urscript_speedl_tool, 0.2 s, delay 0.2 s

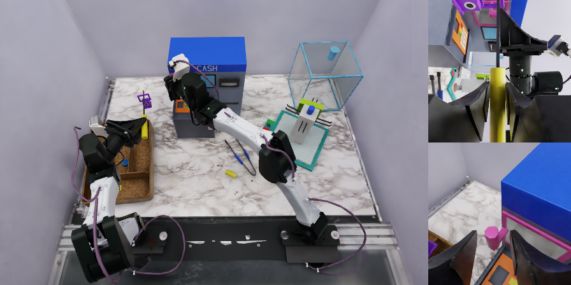R -165 706 657, -57 9 82, 82 0 57, 40. L -254 711 481, 42 3 91, -1 -100 4, 18. Camera 979, -1 87 49, 100 1 0

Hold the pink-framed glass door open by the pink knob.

speedl(in_tool([0.002, 0.000, -0.001, 0.00, 0.00, 0.00]), a=5) # right
rq_move(132) # right
speedl(in_tool([0.000, 0.000, 0.000, 0.00, 0.00, 0.00]), a=5) # left
rq_move(255) # left
